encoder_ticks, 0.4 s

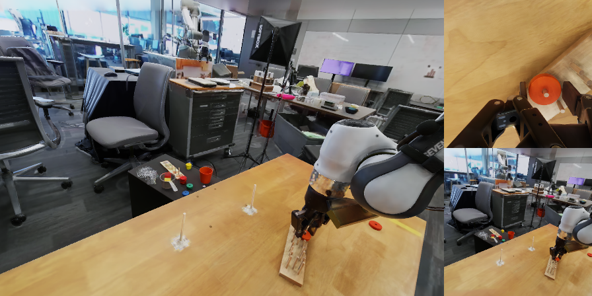R joints -5 50 4 -113 -15 163 30, 571 9 26, -1 -1 -100, 31 95 -1, 46. Camera 447 486 466, 67 -59 -44, -61 -78 12
1991,2619,2095,764,1877,3901,2390,46

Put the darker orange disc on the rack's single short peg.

1968,2546,2106,709,1880,3879,2374,58
